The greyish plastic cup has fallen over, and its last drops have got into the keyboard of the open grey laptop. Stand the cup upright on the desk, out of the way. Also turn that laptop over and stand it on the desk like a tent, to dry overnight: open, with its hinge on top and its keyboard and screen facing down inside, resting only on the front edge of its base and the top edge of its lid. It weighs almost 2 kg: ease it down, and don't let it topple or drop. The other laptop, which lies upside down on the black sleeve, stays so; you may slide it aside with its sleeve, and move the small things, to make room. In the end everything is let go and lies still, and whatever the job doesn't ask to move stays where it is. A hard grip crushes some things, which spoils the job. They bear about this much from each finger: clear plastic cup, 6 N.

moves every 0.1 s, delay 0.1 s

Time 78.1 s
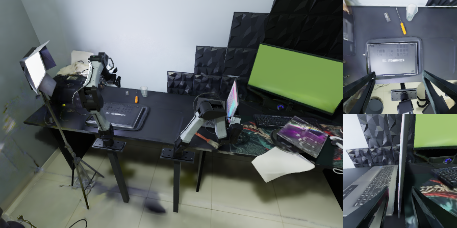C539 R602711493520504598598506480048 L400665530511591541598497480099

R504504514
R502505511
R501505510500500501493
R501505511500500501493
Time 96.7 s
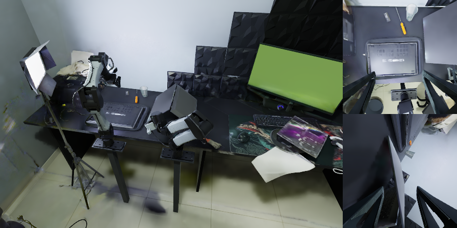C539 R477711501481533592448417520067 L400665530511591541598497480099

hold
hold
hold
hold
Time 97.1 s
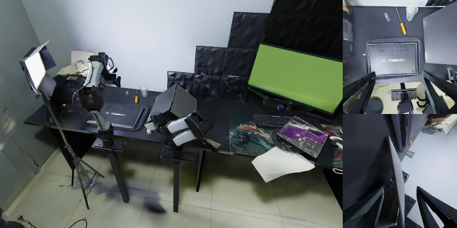C539 R477711501481533592448417520067 L400665530511591541598497480099

done
